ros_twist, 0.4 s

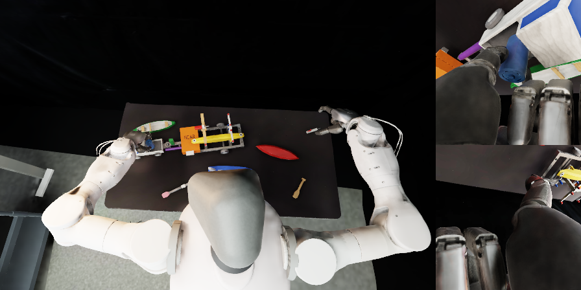R 510 -403 252, 8 30 -95, -97 26 0, 94, tips -56 -47 194, -56 -158 197, -20 -80 98, 0 -81 92, 18 -88 81. L 440 406 85, 3 -16 -99, 97 24 -1, 30, tips -42 78 191, -41 122 197, -16 79 100, 3 80 94, 21 85 83. Camera 67 45 1156, 34 1 -94, 4 -100 0

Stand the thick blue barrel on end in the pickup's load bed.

right_twist: {linear: {x: 0.000, y: 0.000, z: 0.000}, angular: {x: 0.00, y: 0.00, z: 0.00}}
right_gripper: {position: 0.094}
right_thumb: {thumb_x: 0.000, thumb_y: 0.000, thumb_z: 0.000}
right_index: {index_x: 0.000, index_y: 0.000, index_z: 0.000}
right_middle: {middle_x: 0.000, middle_y: 0.000, middle_z: 0.000}
right_ring: {ring_x: 0.000, ring_y: 0.000, ring_z: 0.000}
right_little: {little_x: 0.000, little_y: 0.000, little_z: 0.000}
left_twist: {linear: {x: 0.000, y: 0.000, z: -0.020}, angular: {x: 0.01, y: -0.01, z: 0.00}}
left_gripper: {position: 0.056}
left_thumb: {thumb_x: -0.011, thumb_y: -0.023, thumb_z: 0.005}
left_index: {index_x: -0.010, index_y: 0.026, index_z: 0.005}
left_middle: {middle_x: 0.000, middle_y: 0.000, middle_z: 0.000}
left_ring: {ring_x: 0.000, ring_y: 0.000, ring_z: 0.000}
left_little: {little_x: 0.000, little_y: 0.000, little_z: 0.000}
